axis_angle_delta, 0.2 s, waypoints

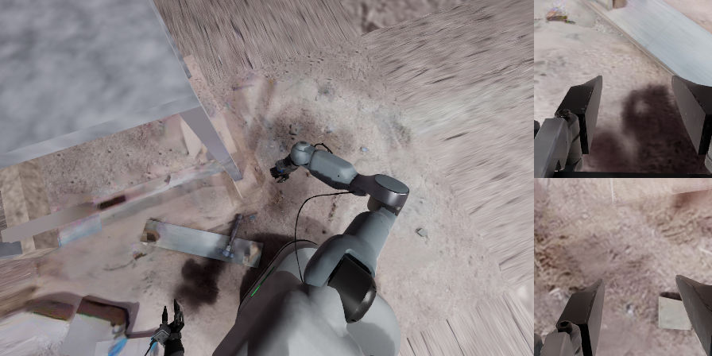R 310 -422 120, 17 33 -93, 89 -45 0, 49. L 290 331 232, 77 -22 -59, -25 -97 2, 47. Camera 181 -208 1170, 15 -17 -97, -77 -64 -1

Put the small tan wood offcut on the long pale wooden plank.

right position: 0.9 -5.1 -3.0; rotation: 0.12 -0.03 -0.99 6.0; gripper: 5.0
left position: 0.0 0.0 0.0; gripper: 4.6
